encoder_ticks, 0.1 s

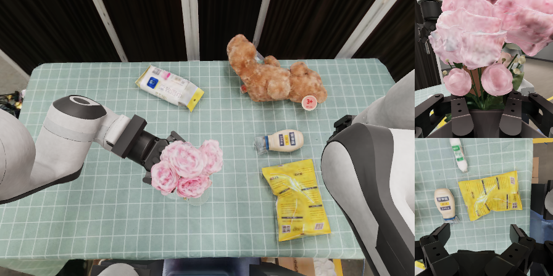R joints 0 -41 -1 -153 -1 112 45, 332 -259 318, 0 0 -100, -100 2 0, 85. L joints -3 0 11 -148 -61 77 111, 292 52 286, -40 -91 -6, -91 40 -6, 44. Camera 157 4 858, 36 3 -93, 7 -100 0
2044,1584,2041,311,2039,3320,2565,85,2009,2051,2170,366,1349,2929,3310,44

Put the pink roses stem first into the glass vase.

2044,1584,2041,311,2039,3320,2565,85,2007,2070,2168,370,1348,2936,3328,4
